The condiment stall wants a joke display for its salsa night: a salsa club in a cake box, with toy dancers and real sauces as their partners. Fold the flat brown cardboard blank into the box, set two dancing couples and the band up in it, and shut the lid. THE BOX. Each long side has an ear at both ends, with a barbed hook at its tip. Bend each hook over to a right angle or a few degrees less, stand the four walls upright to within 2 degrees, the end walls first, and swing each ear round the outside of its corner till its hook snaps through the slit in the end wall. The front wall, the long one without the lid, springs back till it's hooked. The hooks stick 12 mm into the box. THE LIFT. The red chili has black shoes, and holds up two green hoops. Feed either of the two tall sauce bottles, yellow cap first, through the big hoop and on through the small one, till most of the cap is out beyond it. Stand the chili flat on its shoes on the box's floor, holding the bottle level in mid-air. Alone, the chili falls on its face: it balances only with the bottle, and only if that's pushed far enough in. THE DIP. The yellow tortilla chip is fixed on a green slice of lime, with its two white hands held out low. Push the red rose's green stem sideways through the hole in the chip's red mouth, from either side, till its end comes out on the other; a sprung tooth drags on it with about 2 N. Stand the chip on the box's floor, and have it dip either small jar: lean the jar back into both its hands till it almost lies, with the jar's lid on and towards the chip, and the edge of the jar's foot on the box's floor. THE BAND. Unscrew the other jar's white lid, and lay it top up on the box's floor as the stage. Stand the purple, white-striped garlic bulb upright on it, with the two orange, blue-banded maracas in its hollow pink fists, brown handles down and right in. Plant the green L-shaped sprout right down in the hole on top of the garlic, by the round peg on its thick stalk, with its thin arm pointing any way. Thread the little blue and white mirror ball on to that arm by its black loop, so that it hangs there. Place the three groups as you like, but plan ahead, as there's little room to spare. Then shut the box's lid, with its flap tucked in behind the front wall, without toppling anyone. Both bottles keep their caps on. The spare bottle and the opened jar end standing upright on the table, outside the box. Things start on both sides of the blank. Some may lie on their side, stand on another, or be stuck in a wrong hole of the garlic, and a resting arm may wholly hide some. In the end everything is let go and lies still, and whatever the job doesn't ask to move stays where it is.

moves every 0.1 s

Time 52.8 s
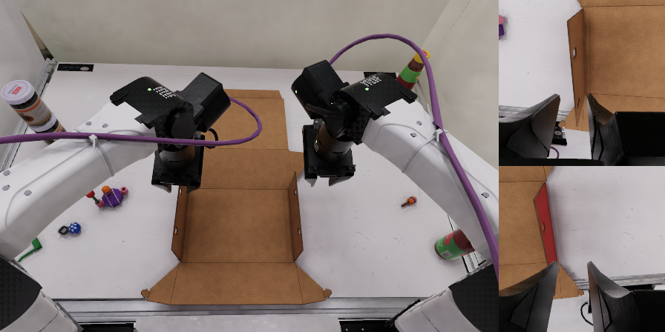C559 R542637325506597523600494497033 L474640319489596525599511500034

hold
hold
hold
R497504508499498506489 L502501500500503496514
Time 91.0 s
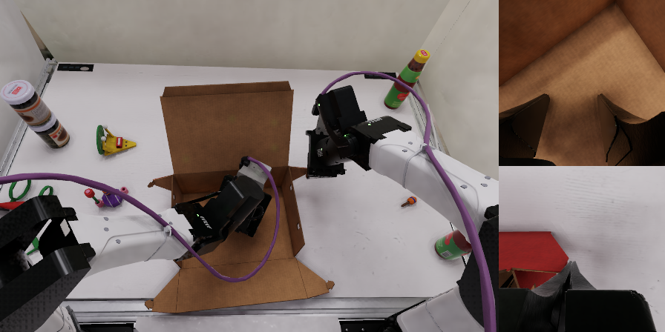C559 R541656340482590539598519503000 L508673322537568563587498451057

R512495501 L489519488493501506500
R515493503 L489520488493501506500
R518492504 L489519488493501506500
R520492505501501497500 L489519488494501506500
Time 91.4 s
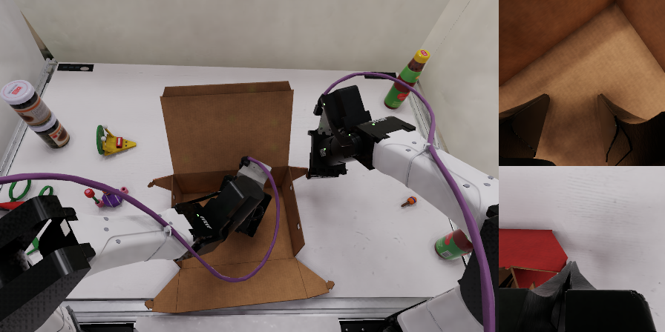C559 R542656340478590538597522504000 L508673322537568563587498451057

R519492504502502496500 L489519489494501506500
R519491504502502496500 L489519489494501506500
R520490505502501496500 L489519488493501506500
R522490506501501496500 L489519488493501506500
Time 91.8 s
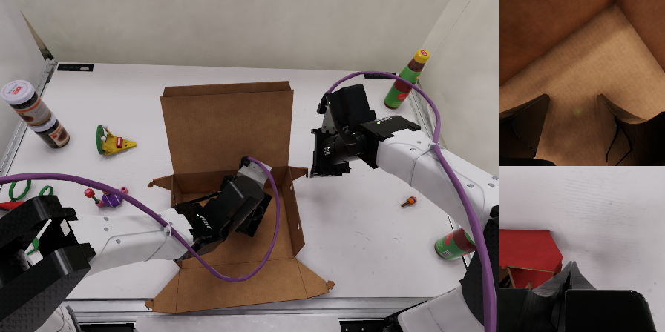C559 R543655341478590539597523504000 L508673322537568563587498451057

R520491505501502496500 L489519488493501506500
R517491504501502496500 L489519488493501506500
R514491503501501495500 L489519488494501506500
R513491503501501495500 L489520489494501506500
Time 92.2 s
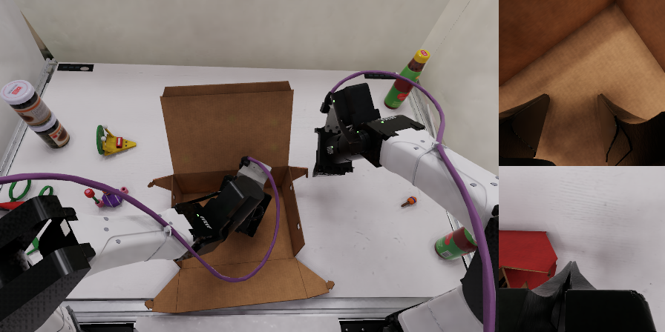C559 R544655341477589539597523504000 L508673322537568563587498451057

R514491503501501495500 L489519489494501506500
R514491503501502495500 L489519488493501506500
R513491503501502496500 L489520488493501506500
R513491503501502496500 L489519488493501506500
R513491503501502496500 L489519488493501506500
R514491503501502495500 L489519489494501506500
R514491503501502495500 L489519489494501506500
